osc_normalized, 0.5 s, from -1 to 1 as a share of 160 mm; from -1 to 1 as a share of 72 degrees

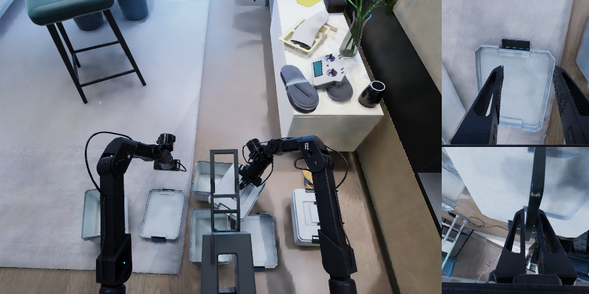R 349 -77 225, -26 50 -83, -55 -78 -30, 9. L 450 245 215, 24 10 -97, -5 -99 -11, 42. Camera -119 7 1291, 53 0 -85, -3 -100 -2

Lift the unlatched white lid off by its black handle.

[-0.291, -0.321, 0.256, 0.189, 0.074, 0.285, 1.00, 0.000, 0.000, 0.000, 0.000, 0.000, 0.000, 0.09]
